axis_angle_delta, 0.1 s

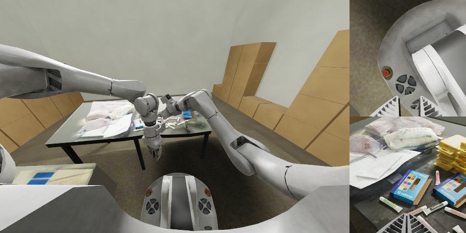R 392 166 187, 49 68 -54, 81 -59 0, 0. L 142 138 57, 0 0 -100, -49 -87 0, 22. Base. Camera -237 25 554, 86 0 -51, 0 -100 0

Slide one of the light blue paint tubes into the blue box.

right position: 0.0 0.0 0.0; rotation: -0.28 0.74 -0.61 0.1
left position: 0.0 0.0 0.0; rotation: 0.81 -0.47 0.36 0.1; gripper: 2.3
base: 1.0 0.2 -0.9
